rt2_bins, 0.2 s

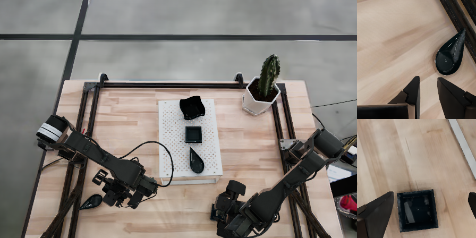R -209 -123 95, 18 46 -87, 95 -31 4, 74. L -177 278 85, -31 47 -83, 47 83 30, 15. Camera -305 24 1040, 43 0 -90, 1 -100 0

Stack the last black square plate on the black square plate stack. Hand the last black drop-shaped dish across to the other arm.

0 126 126 124 126 130 132 17 125 133 124 135 128 109 211
